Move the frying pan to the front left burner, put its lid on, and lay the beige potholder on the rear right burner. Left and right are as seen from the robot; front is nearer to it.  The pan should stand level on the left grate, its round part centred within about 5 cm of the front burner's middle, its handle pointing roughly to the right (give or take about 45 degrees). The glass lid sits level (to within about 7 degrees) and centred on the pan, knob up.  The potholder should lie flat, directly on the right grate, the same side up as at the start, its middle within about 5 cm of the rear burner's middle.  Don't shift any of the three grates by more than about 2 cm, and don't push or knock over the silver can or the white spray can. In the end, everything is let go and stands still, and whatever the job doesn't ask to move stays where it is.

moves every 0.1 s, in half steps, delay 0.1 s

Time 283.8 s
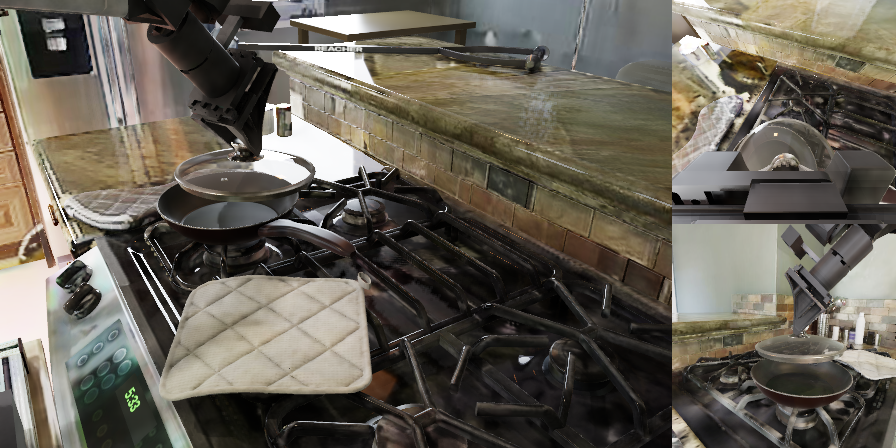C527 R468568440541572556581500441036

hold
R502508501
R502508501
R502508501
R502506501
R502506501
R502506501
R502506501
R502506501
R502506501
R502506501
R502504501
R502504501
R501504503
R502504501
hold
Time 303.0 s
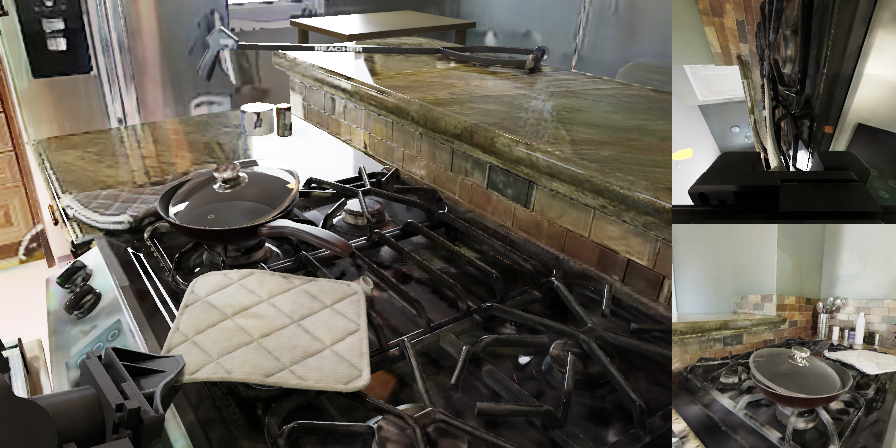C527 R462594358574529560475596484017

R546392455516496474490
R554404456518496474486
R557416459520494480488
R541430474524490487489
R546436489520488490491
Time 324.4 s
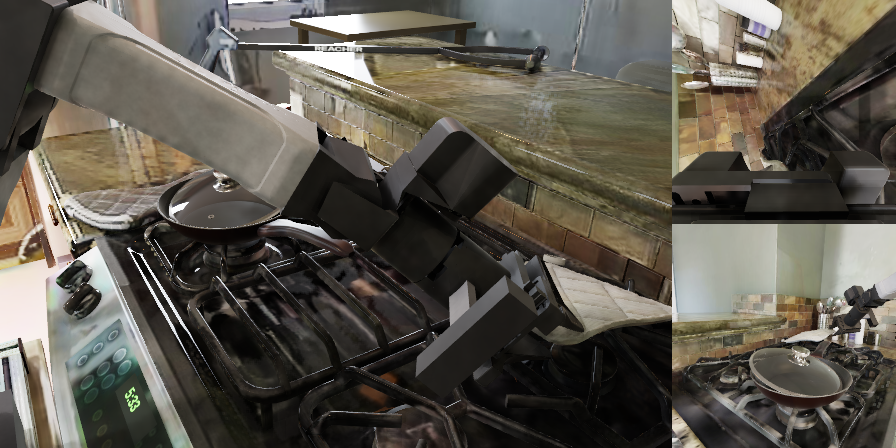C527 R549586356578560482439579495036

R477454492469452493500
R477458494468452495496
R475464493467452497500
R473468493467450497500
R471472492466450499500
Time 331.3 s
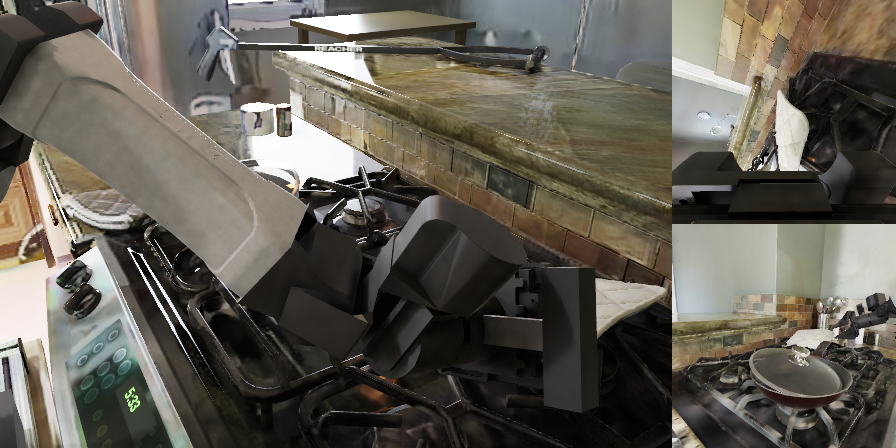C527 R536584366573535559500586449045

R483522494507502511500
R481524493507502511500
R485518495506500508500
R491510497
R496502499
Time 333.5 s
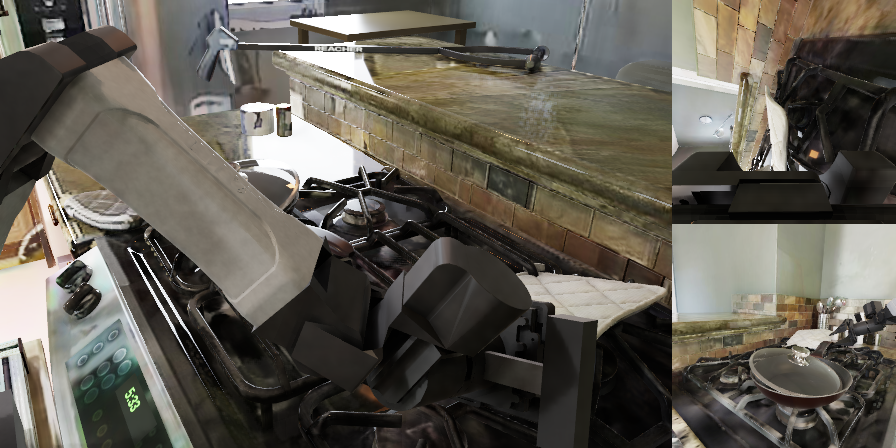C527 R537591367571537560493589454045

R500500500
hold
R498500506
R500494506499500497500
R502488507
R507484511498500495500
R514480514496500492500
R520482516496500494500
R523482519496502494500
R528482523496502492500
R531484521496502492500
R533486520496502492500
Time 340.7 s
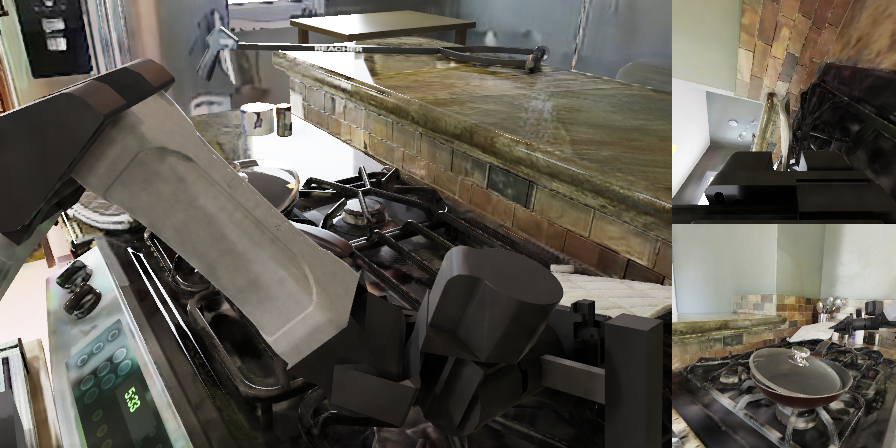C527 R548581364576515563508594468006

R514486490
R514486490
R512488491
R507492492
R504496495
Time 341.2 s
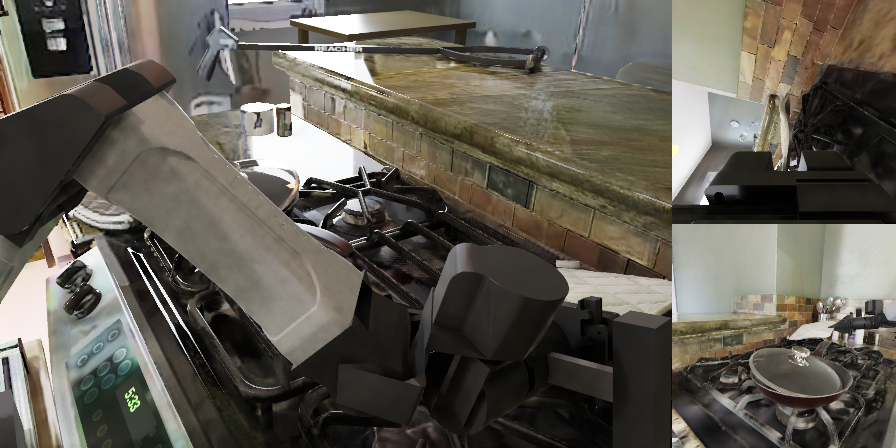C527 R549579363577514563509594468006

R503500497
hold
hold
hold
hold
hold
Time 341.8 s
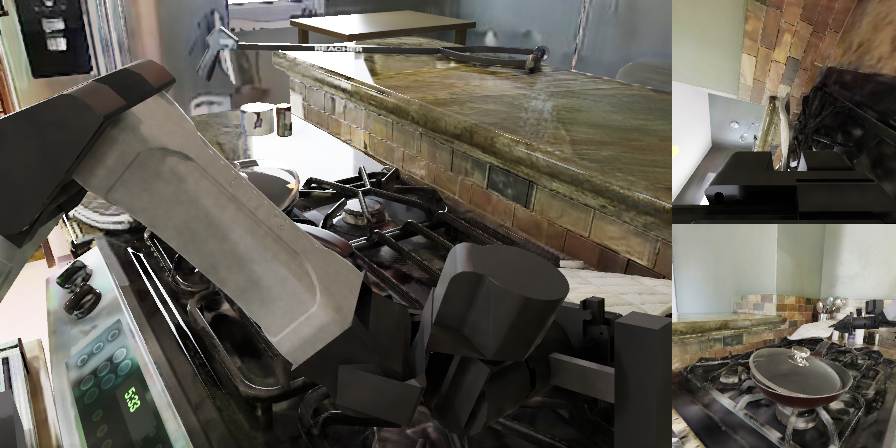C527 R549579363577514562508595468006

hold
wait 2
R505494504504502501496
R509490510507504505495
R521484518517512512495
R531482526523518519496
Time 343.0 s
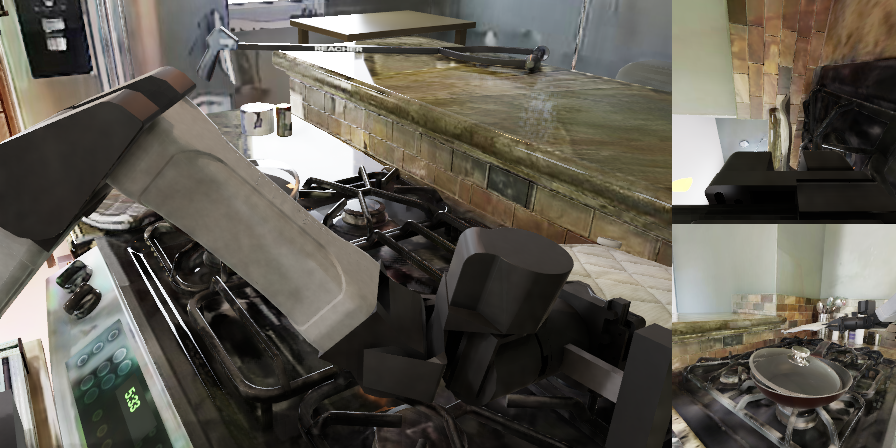C527 R557579368584514553492599486006

R511528510511508510495
R507518511507504505496
R502516513
R498520516
R496524518
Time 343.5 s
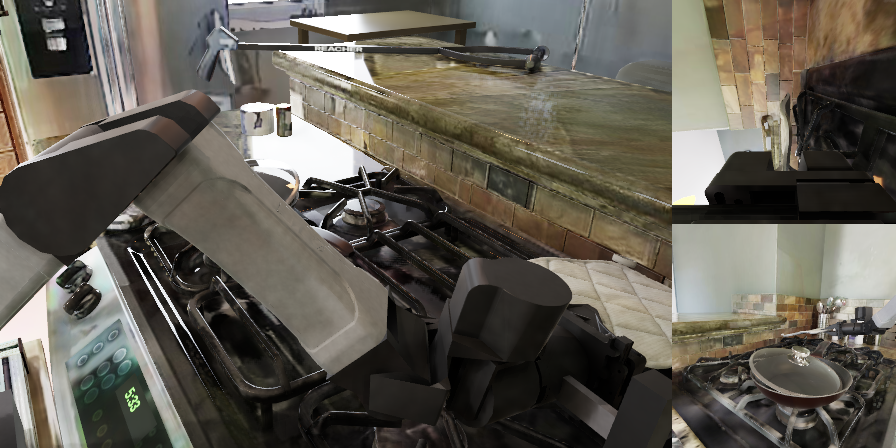C527 R560585367586515549487599492006

R496526518
R494528517
R494524517
R494520517
R492518516
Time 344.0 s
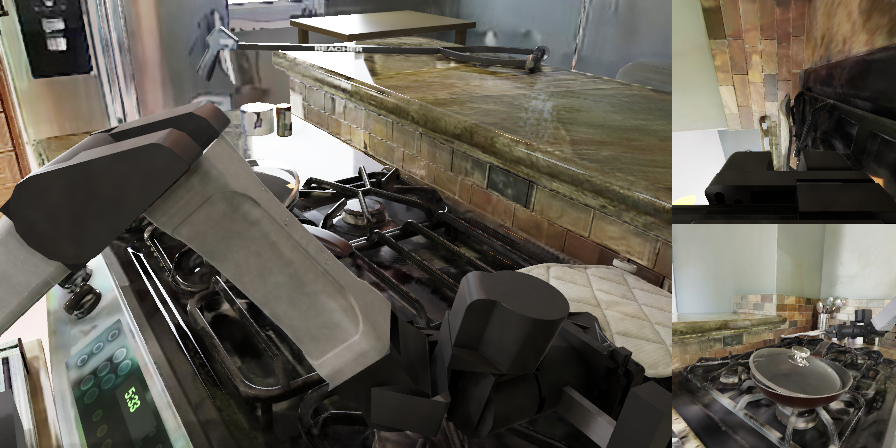C527 R560587367586515549488599492006

R491518518
R491518518
R491518518
R492518516
R492516510
R495516502
R494516498
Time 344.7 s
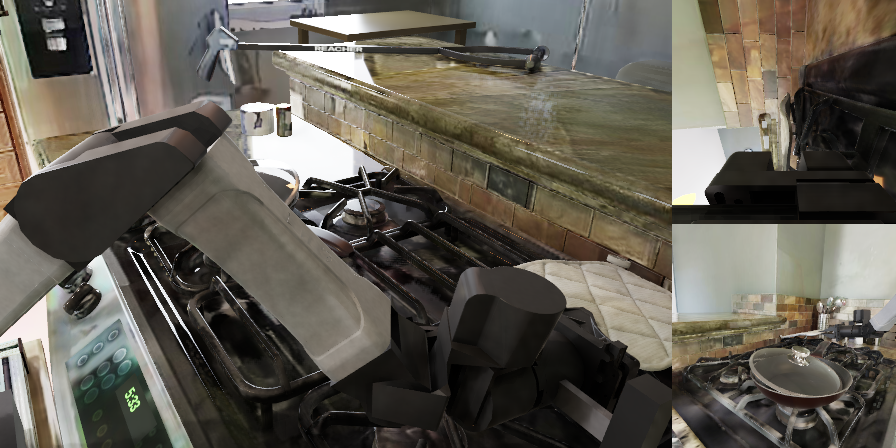C527 R560587369585515550488599492006

R496514499
R496512499
R496510499
R498510499
R499508497
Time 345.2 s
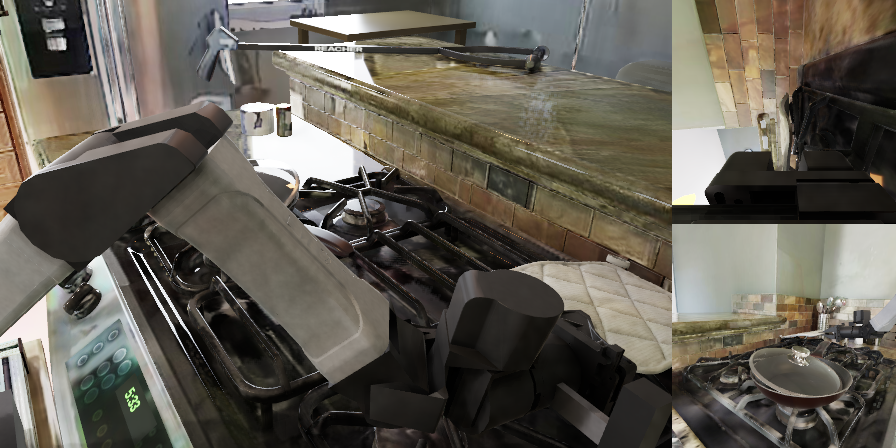C527 R559588369585515550487599493006

R499504497
R501504498
R501504498
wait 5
R500506500496500505514
R499510497494500511506
R499508497488500517515
R501500496484500522505
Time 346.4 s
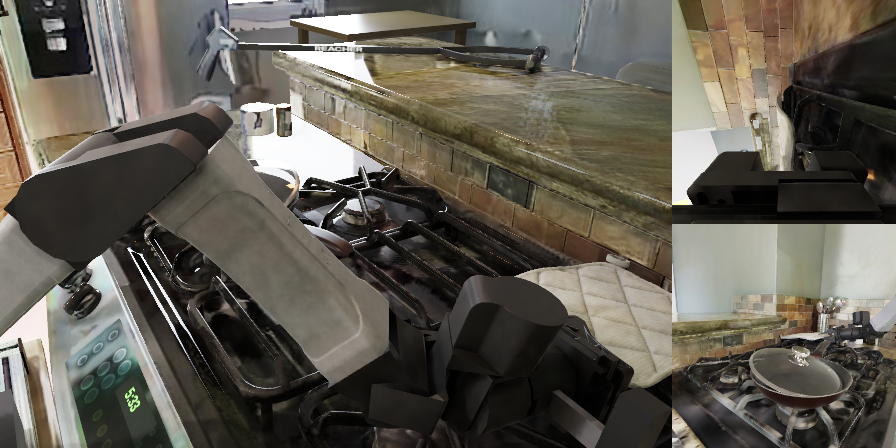C527 R559592370584522550480598490017

R502500494480502527517
R500504494475502527512
R501502492472502524514
R501508490472502524507
R507502492478502515506
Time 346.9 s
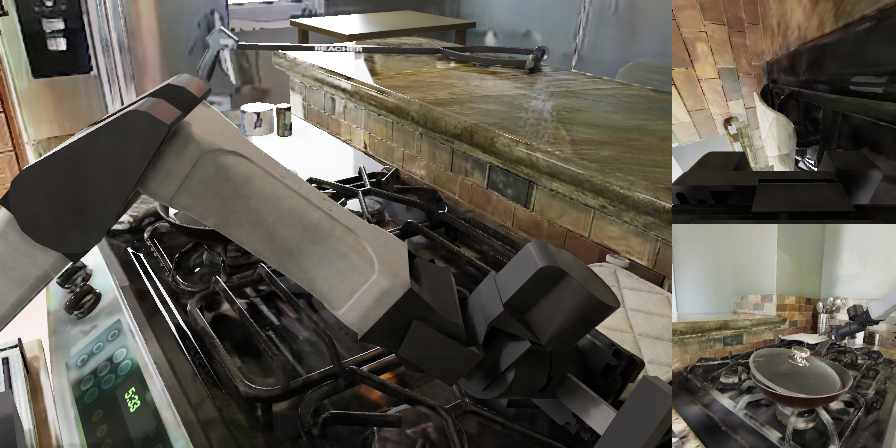C527 R556596369572552546453585478036

R513498494482500504500
R513488492487500495500
R508484490490500492500
R492476480493502491500
R478470471494502494500
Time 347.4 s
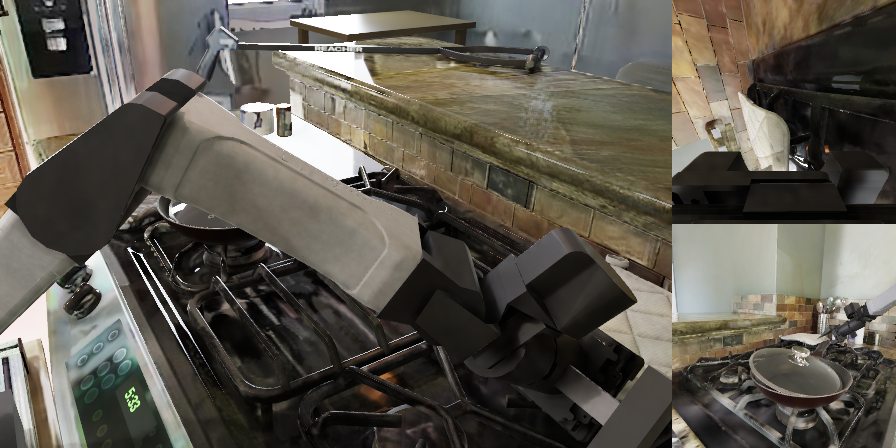C527 R555598369568558544449581473037

R461460467494502494500
R453448458496502494500
R468446463496504492500
R469428457499504491500
R461410454497504490500
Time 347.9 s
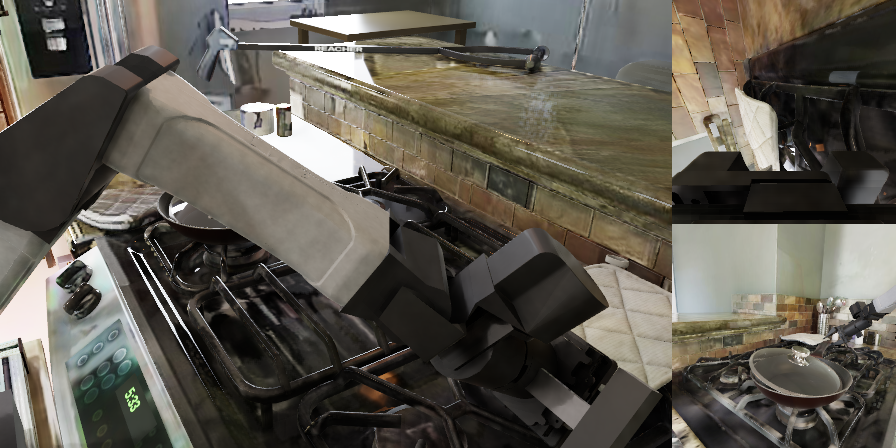C527 R547597366567561544447580471037

R463402455498502489500
R476398460498502482500
R492404480497498478500
R495414496498496480500
R499426504500496481500
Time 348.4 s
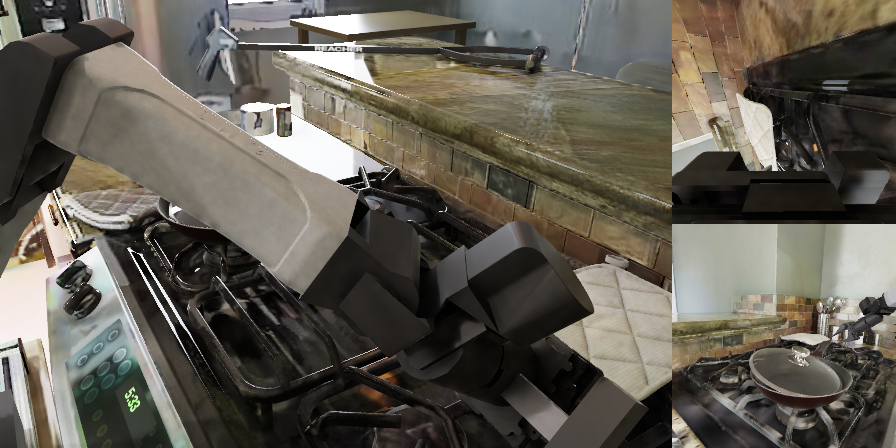C527 R541592359566563541444578472037

R501430504500496483500
R503426503500498481500
R506422502500498481500
R506430502500498483500
R504448501500498487500
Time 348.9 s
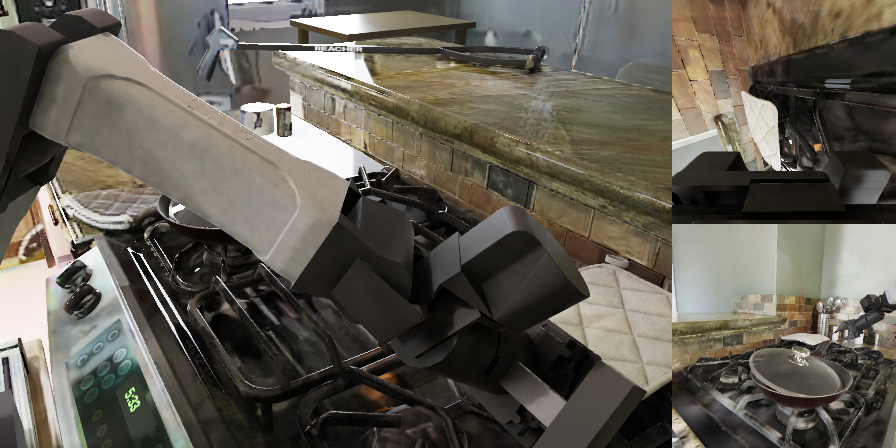C527 R541588359568561541446579471037

R504474499501498492500
R504492499
hold
R503500497
R503500497
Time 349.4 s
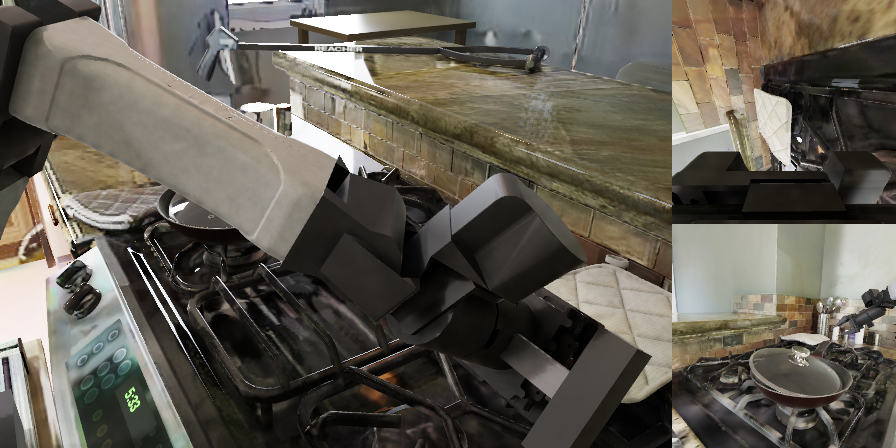C527 R541583360570557542450582471037

R503500497
R503500497
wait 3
R501500498496498499500
R499500497492494497500
R493498495483484494500
R486500493475478493500
R482500491468470489496
R482502491464466487500
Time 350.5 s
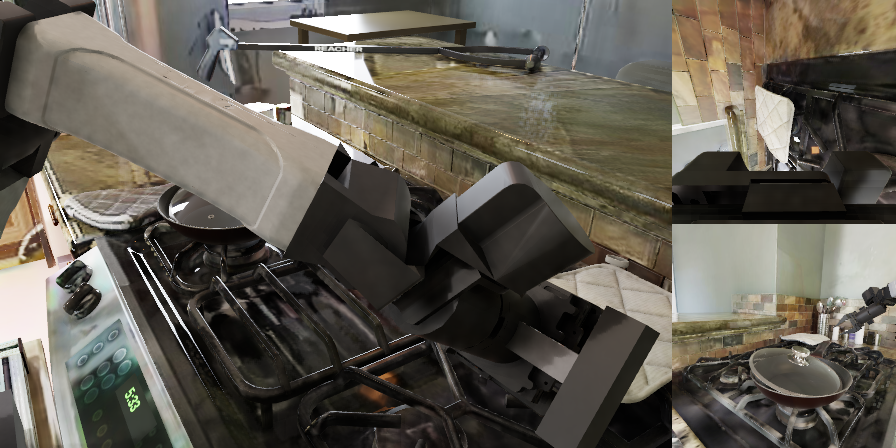C527 R540582359568559543455580461036

R482500490461464484500
R482500490462462482500
R481504489461462484500
R479502488461462484500
R481500487459462483495
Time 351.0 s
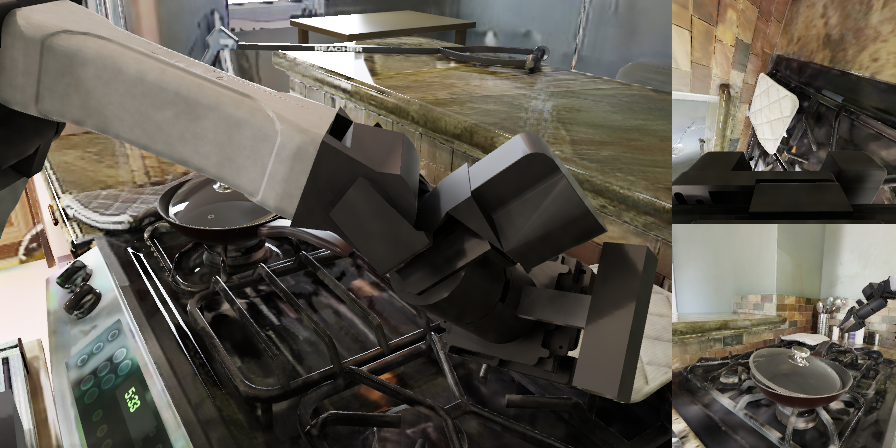C527 R536581357563564544475570434033

R481500487459462483495
R483500488459462483500
R483502488457462483500
R482504485457464483500
R481506487455464482500
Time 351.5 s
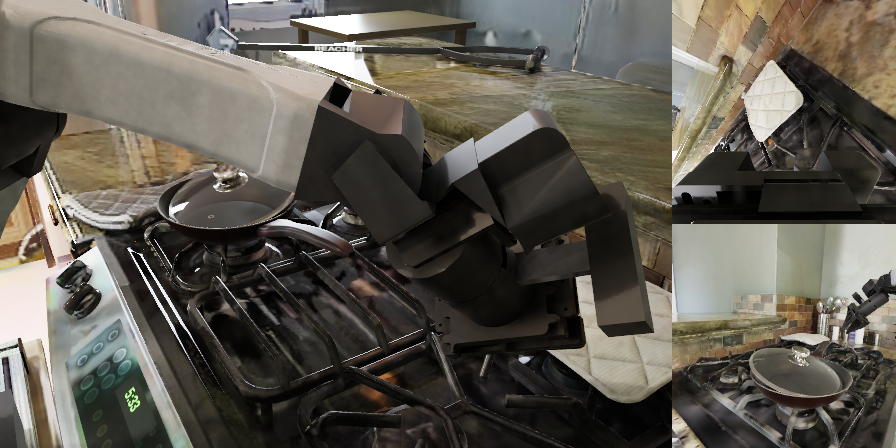C527 R532581354559568544496557418028

R481502489455462482500
R477496492455462482500
R477494494455462482500
R477496494455462482500
R473502493459464485500
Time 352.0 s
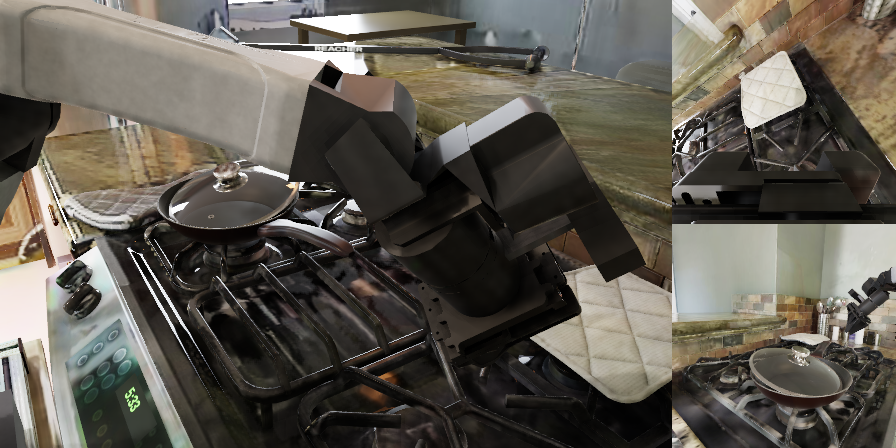C527 R530582351557572540521535409028

R469512493459466490500
R470520496467474497500
R469524497467474497500
R467522497467472497500
R471518498473478497500
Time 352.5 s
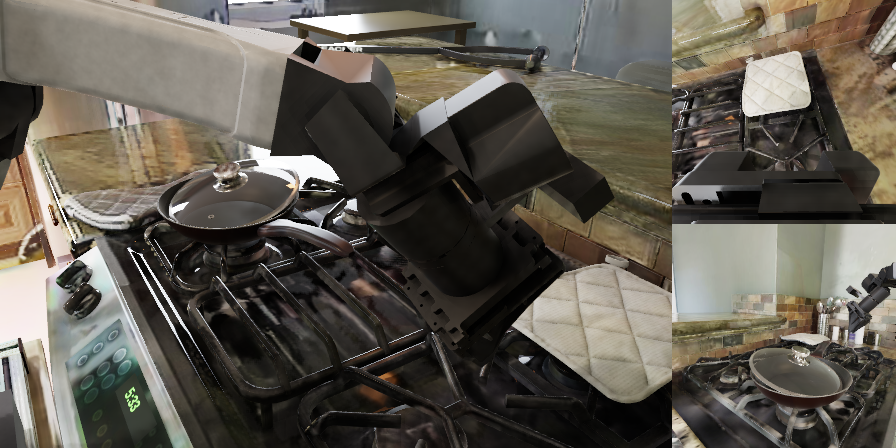C527 R528581349556574536541513410028

R475512499477482498500
R477512500481486500500
R478514503487490502500
R479514505490494503500
R480514508494498504500
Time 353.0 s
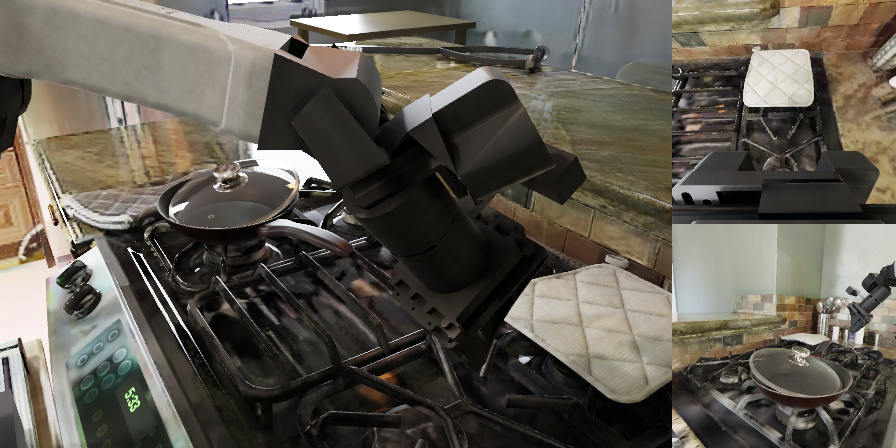C527 R526582348556576534550502414028

R482512508494498504500
R482510508496498505500
R487508508
R490506503
R492506499
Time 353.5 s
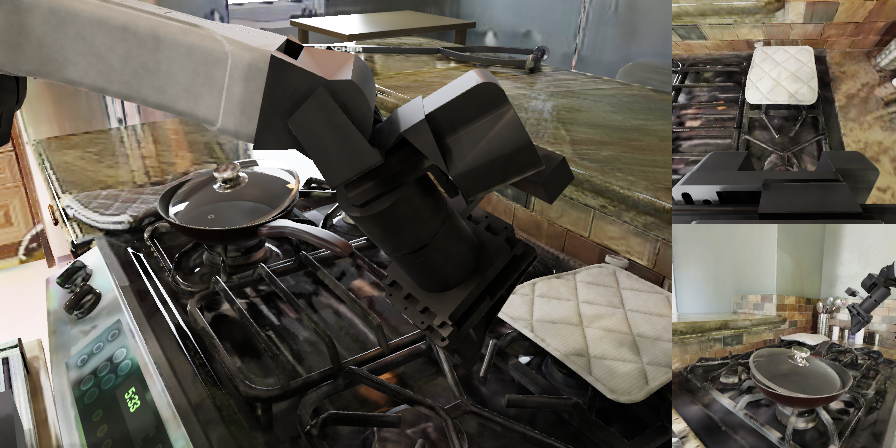C527 R524583349554577533552501414028

R496504501
hold
hold
hold
R500504500497500503500
R500506500495500509500
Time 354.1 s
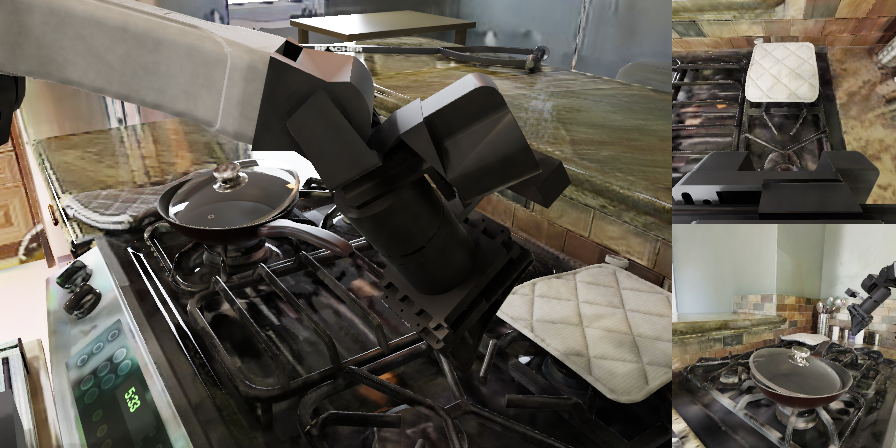C527 R524583349553578533551501414028

R504514499490500518508
R518518498484500520508
R531530496479500522507
R525544494480502527500
R524544492482502521500
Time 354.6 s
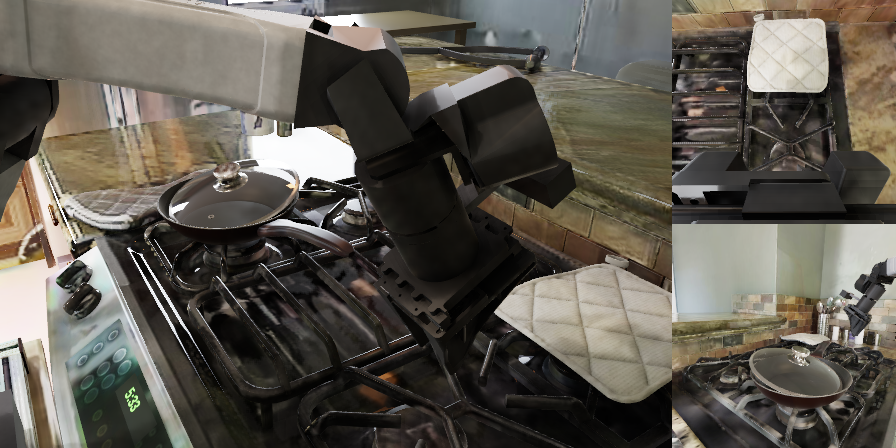C527 R521584350540588527552503415038

R525538490483502517500
R523532489484502515500
R524534492486502516500
R524532494490502511500
R521532495490502509500
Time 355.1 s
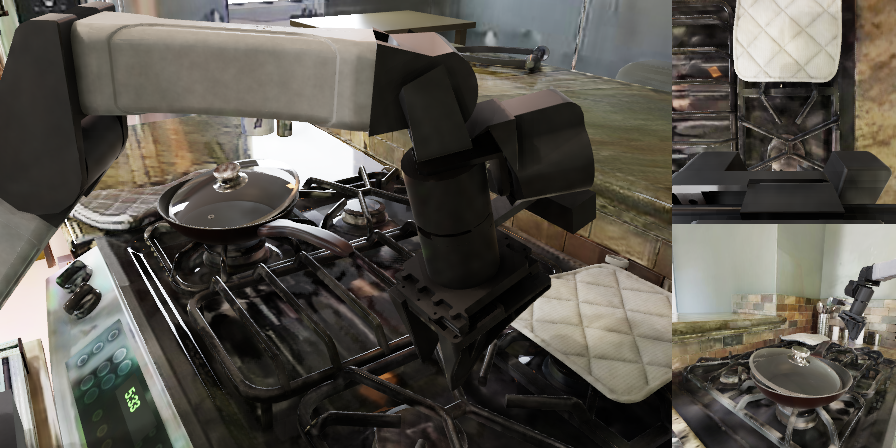C527 R522588350527595519552502414038

R518530496492502510500
R518526496493502508500
R520526498
R516526497
R513524498
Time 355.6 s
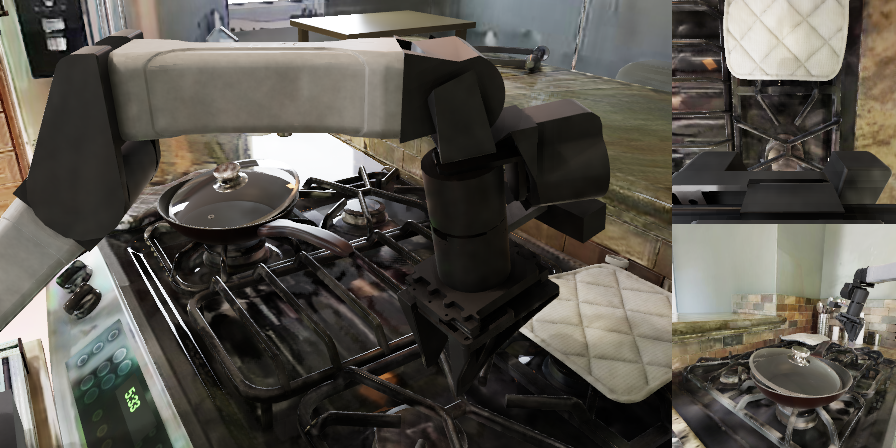C527 R522589349522596515552501415038

R513524498
R513524500
R509522499
R504514499
R504504499
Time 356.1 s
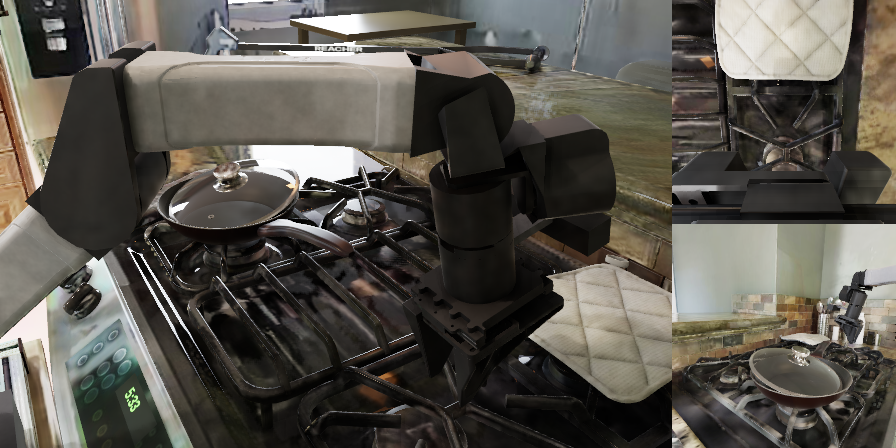C527 R523592349521597514552501415038

R504496499
R504496501
hold
hold
hold
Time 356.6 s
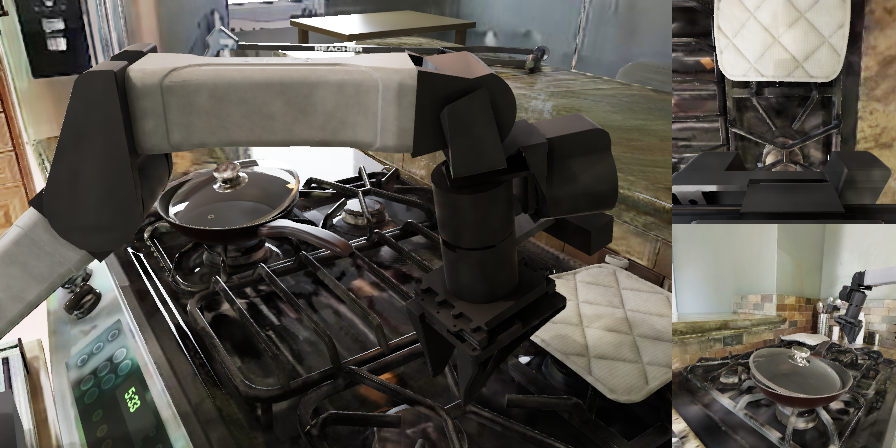C527 R524592349522597514551501414038

R500508500
R502512501
R501522503
R499530504
R492532504
R490532505500498506500
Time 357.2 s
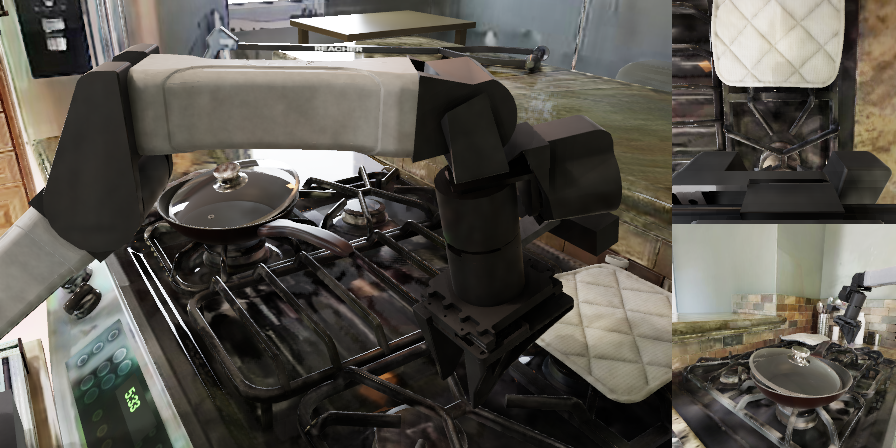C527 R526593349525596514551500414038

R490532505500498506500
R488532504500498506500
R490524503500500506500
R489522502500500506500
R490522503
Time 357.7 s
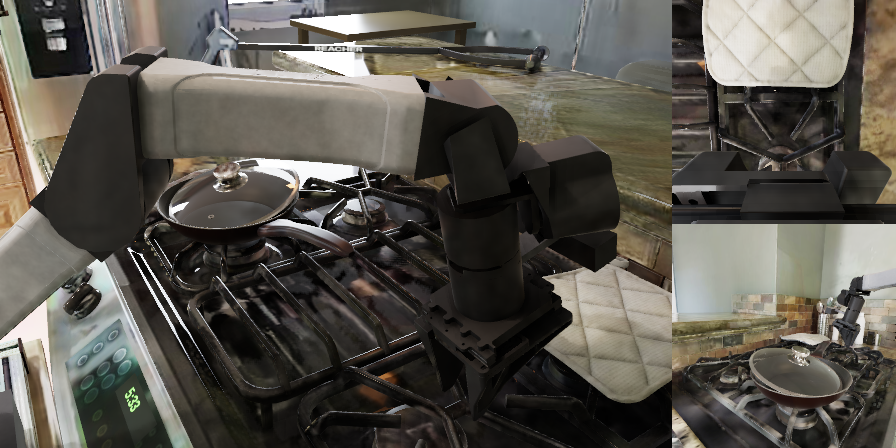C527 R527597350524596514551500414038

R490524503500498506500
R486522504500498506500
R486520504500500506500
R486518504499500508500
R486518504499498508500
R487518502500498506500
R487518502500498506500
R486518504500498506500
R484514503500498506507
R484510503499498508507
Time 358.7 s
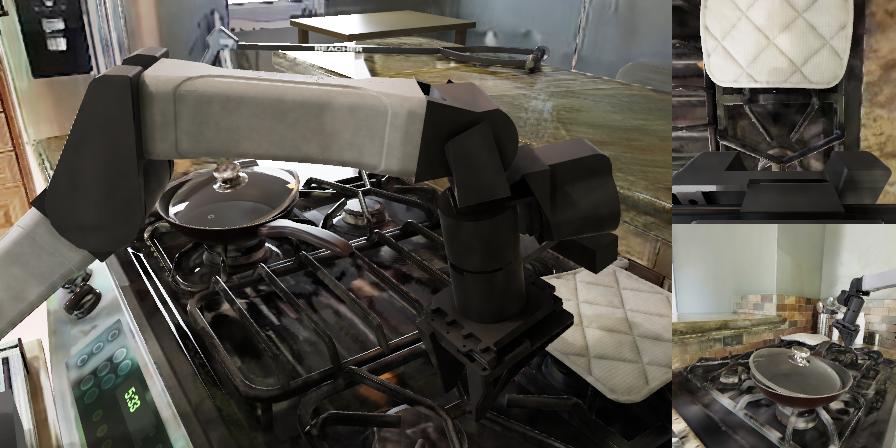C527 R527597350525596514551499414040

R480500502501498509507
R480490503502498507500
R492484504
R496478505
R497482503
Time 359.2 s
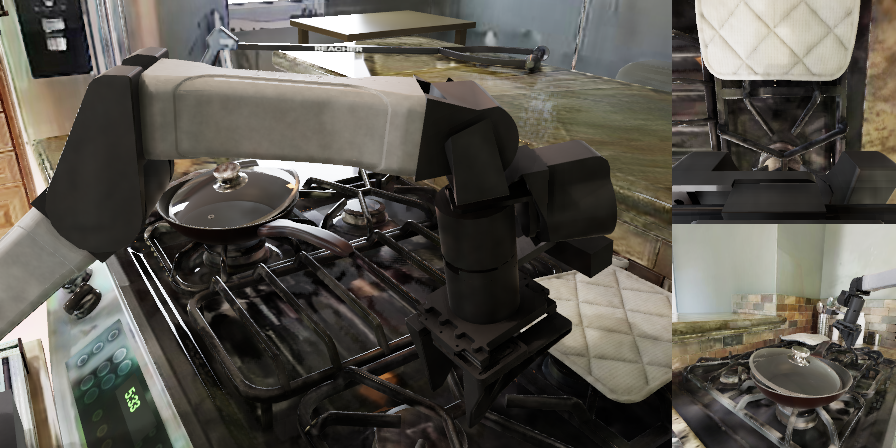C527 R525597349522597513551500414048

R497486503
R497488503
R499488504
R499488504
R499488504
R499492504
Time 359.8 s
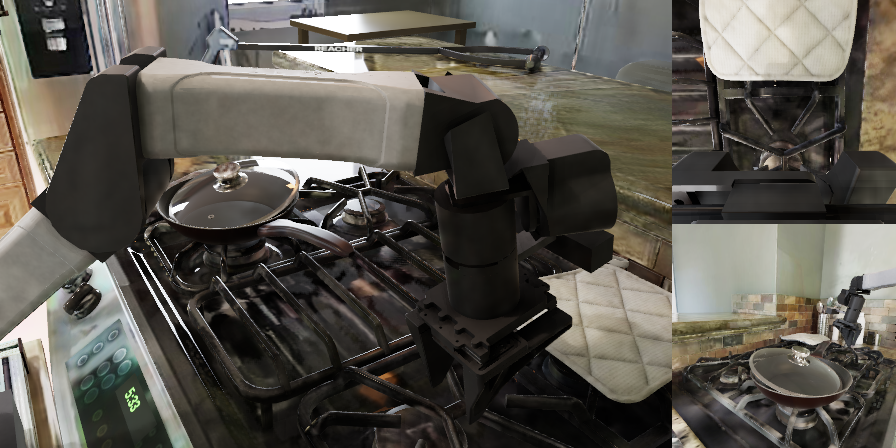C527 R525596349522597513551500414048

R499492504
R499492504
R499492504
R499492502
R499492502
R499492502
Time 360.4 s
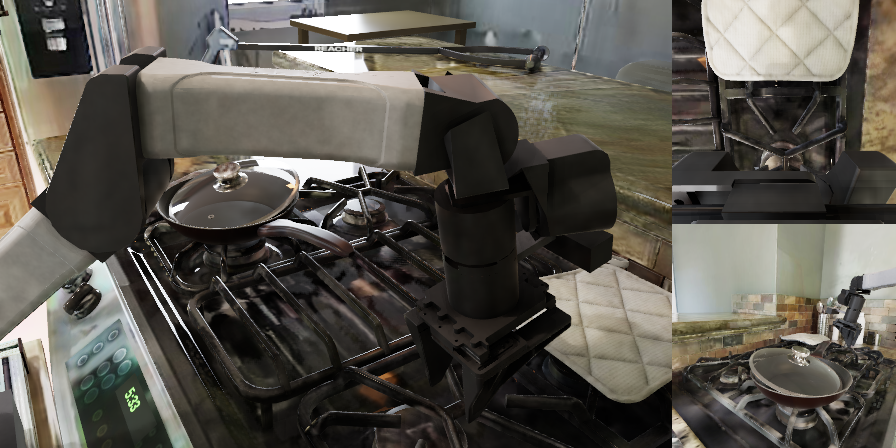C527 R525596350521597514551501414048

R500492500
R500492500
R500494500
R500494500
R500494500
R500494500
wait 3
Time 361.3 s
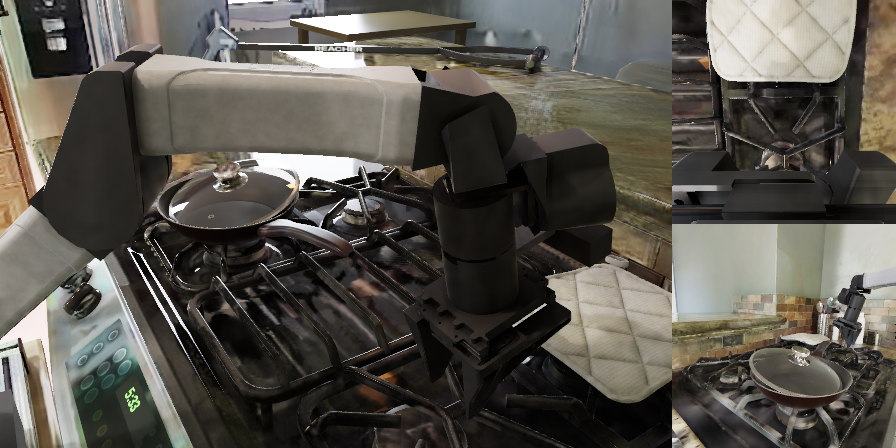C527 R525595350522597514551500414048

hold
R498506499
R498510499
R498518499
R496524499
R494524500
R496524501
R498522499
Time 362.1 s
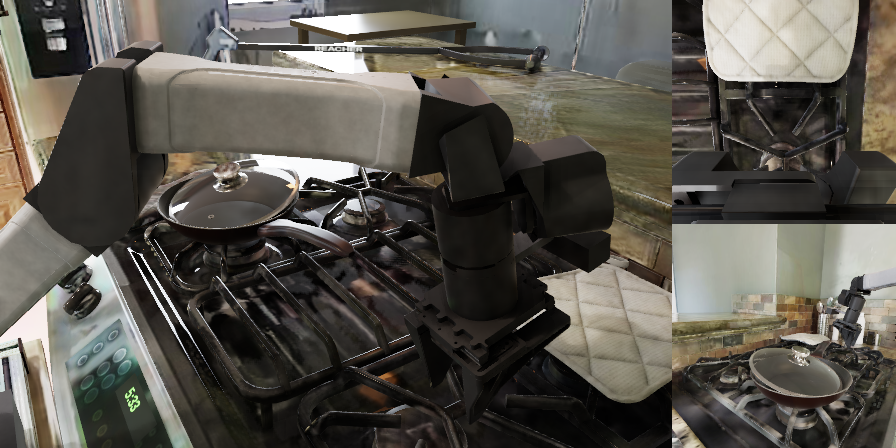C527 R525597350523596514551500414048

R500518500
R498522499
R498524499
R497524501
R494524500500500506500
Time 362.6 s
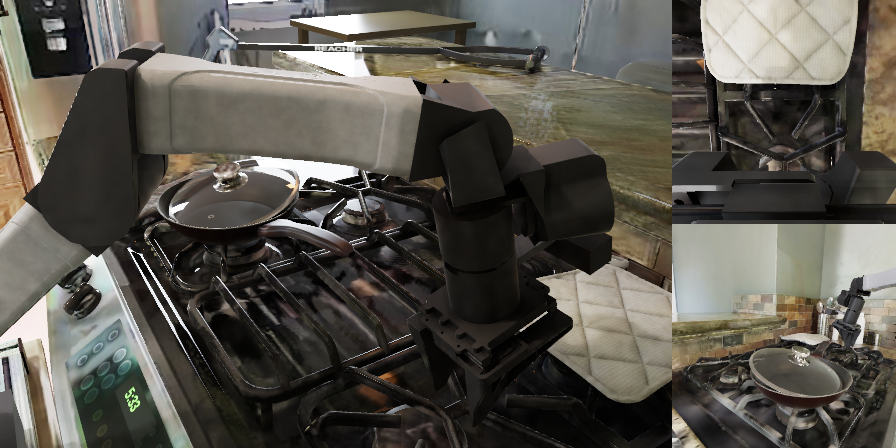C527 R526598350524596514551499414048

R494522500
R496522501
R496522501
R496522501
R496522499
R496522499
R496520499
R496520499
R496520499
R496518499
R498510499
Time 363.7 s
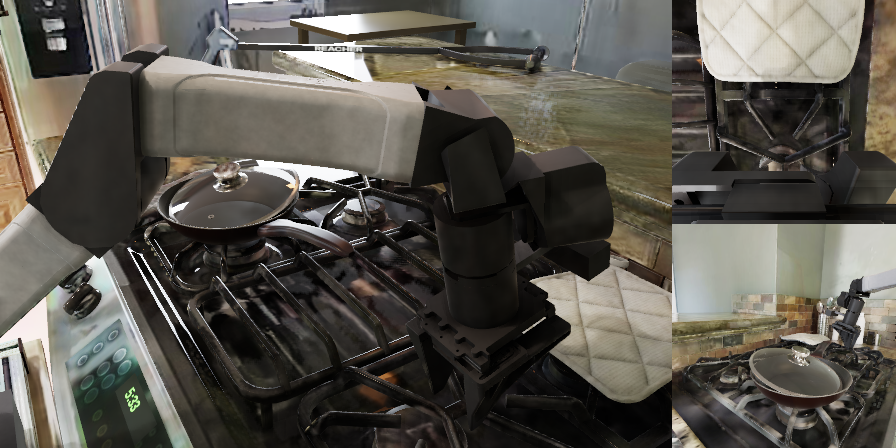C527 R525599350522597514551500414048

hold
hold
hold
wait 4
R502498501501500498460
R500498500501500498460
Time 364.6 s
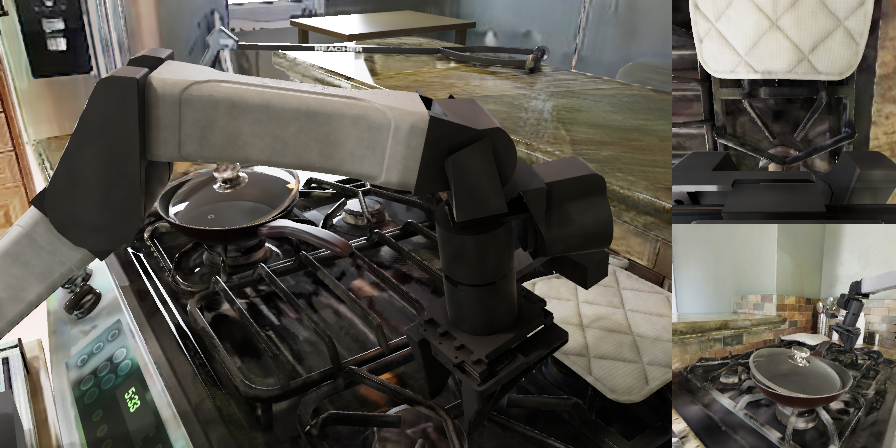C527 R525600350521597514551501414034

R502498501501500498467
R505500504503500497486
R506498502503500497487
R506498502503500497487
R508498503
R508498503
R508498503
R508498503
R508498503
R508498503
R508498503
R508498503
R504498501
R501498503
R494500500
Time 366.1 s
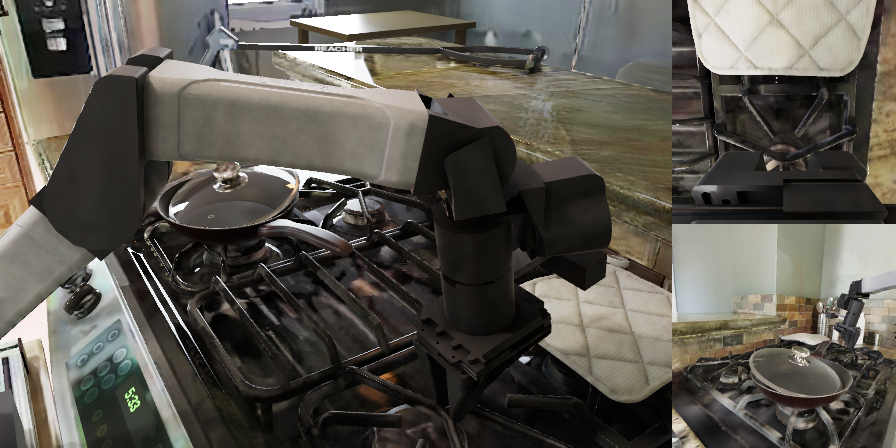C527 R524600349520597513552501414014

R488500498
R482500498
R476500496
R468500495
R462500493
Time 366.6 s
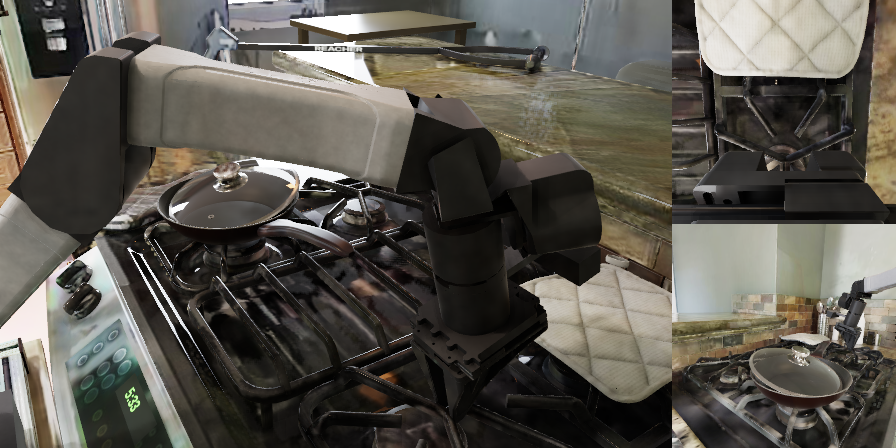C527 R524600350525596514552499414013

R458500493502500507490
R456500493501500509490
R455500495500500511490
R452500491500500513490
R450500491500500513490
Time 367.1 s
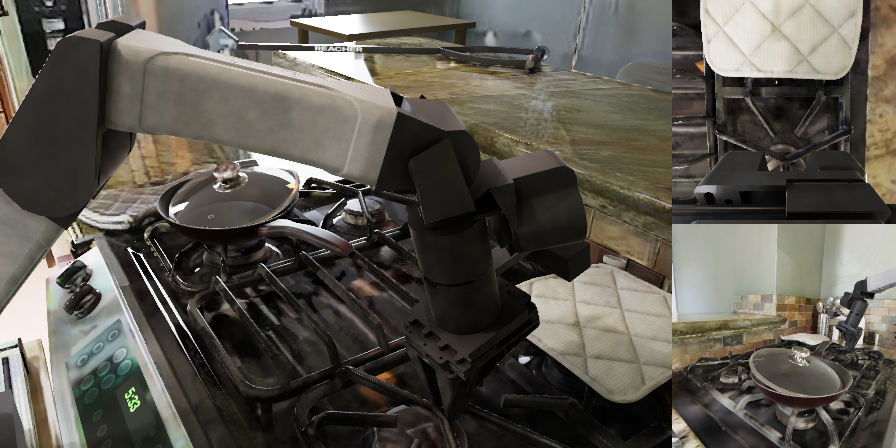C527 R523600350528595514552497414012

R452500491500500511490
R455500490500500511490
R457500491500500511490
R461500490500500511490
R461500490500500511490
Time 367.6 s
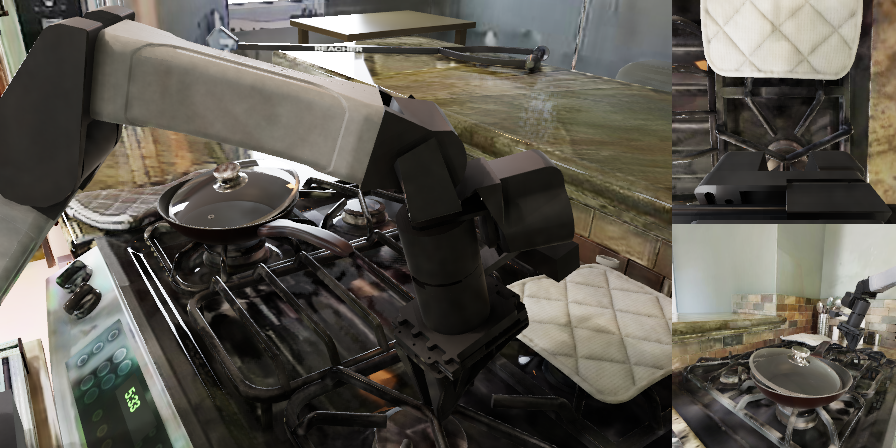C527 R521600350528595514552498414012

R463500491500500511490
R463500491500500513490
R465500492500500513490
R465500492500500511490
R465500490500500511490
R465500490500500513490
R462500488500500513490
R460500488500500511490
R454500486500500511490
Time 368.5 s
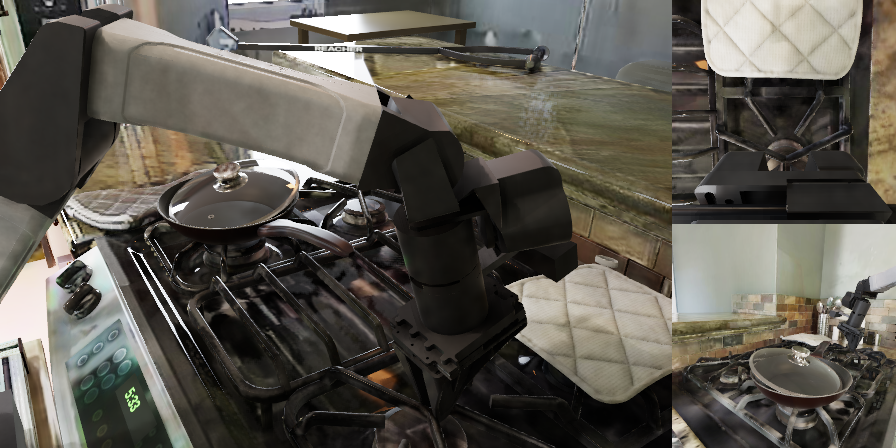C527 R521600350528595514552498414012

R449500482500500513490
R453500483500500513490
R454500481498500512490
R450500478498500512490
R452500479498500512490
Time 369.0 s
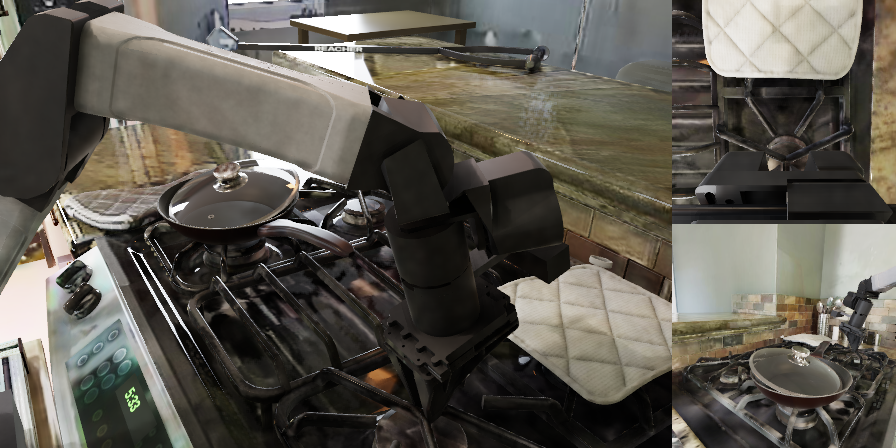C527 R519600349528595515552499414012

R454500479498500512490
R454500479498502512490
R456500480497502509490
R458500481496502511490
R462500482498502512490
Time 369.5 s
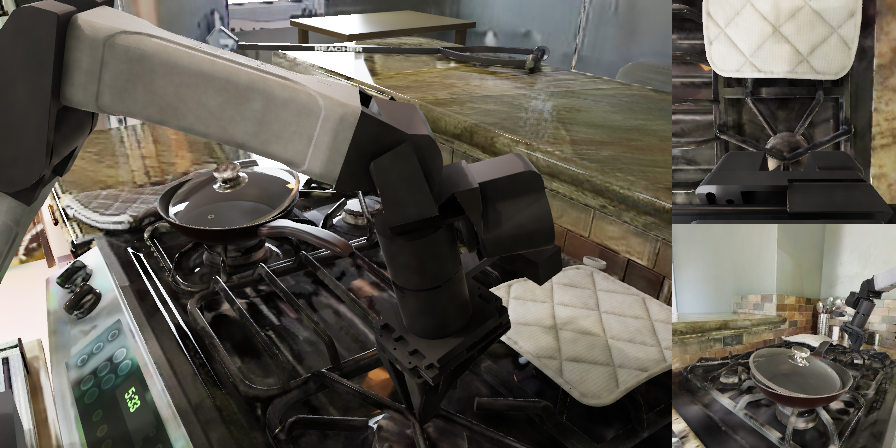C527 R517600348528595516552499415012

R464500483498502512490
R464500483496502511490
R464500483496502511490
R464500483498502512490
R464500483498502512490
R471500487496502511490
R476500491496502511490
R481500493496502511490
R485500495496502511490
R491500495497502509490
R497500497497502509490
